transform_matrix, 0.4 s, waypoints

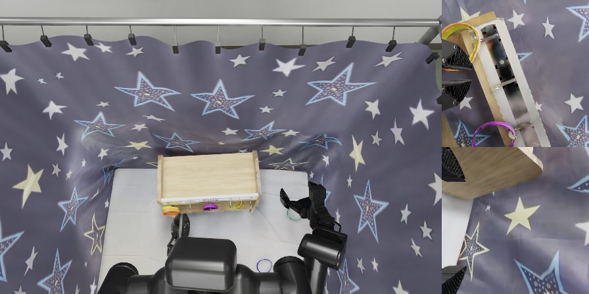R 362 -339 336, 77 21 -61, 24 -97 -3, 105. L 252 111 301, 100 -6 8, -3 -93 -37, 14. Camera 65 -43 1498, 37 -1 -93, -2 -100 0
right matrix: 0.597 0.239 0.766 0.362 0.119 -0.970 0.211 -0.339 0.793 -0.035 -0.608 0.336; gripper: 0.105
left matrix: -0.094 -0.026 0.995 0.252 -0.362 -0.930 -0.058 0.111 0.927 -0.366 0.078 0.301; gripper: 0.014

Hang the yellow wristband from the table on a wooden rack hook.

left matrix: -0.097 -0.023 0.995 0.242 -0.363 -0.930 -0.057 0.111 0.927 -0.367 0.082 0.299
